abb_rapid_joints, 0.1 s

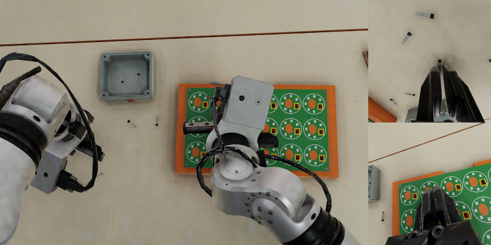R joints -43 -10 31 2 65 43 -62, 362 -18 43, 76 3 -65, 4 -100 -1, 1. L joints -95 44 -117 42 83 -58 23, 318 195 12, 1 -1 -100, 45 89 0, 6. Camera 163 -12 690, 26 9 -96, 1 -100 -8
T_ROB_R: MoveAbsJ [-43.3,-10.0,31.4,2.4,64.7,43.4,-61.9], vmax, fine, tool0;
T_ROB_R: g_MoveTo 1.3;
T_ROB_L: MoveAbsJ [-95.1,43.6,-117.0,41.9,82.9,-57.9,23.3], vmax, fine, tool0;
T_ROB_L: g_MoveTo 5.6;

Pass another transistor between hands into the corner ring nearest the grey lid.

T_ROB_R: MoveAbsJ [-43.3,-9.9,31.7,3.1,64.1,42.8,-61.2], vmax, fine, tool0;
T_ROB_R: g_MoveTo 0.0;
T_ROB_L: MoveAbsJ [-95.0,43.2,-116.9,41.9,82.6,-58.3,23.2], vmax, fine, tool0;
T_ROB_L: g_MoveTo 0.0;
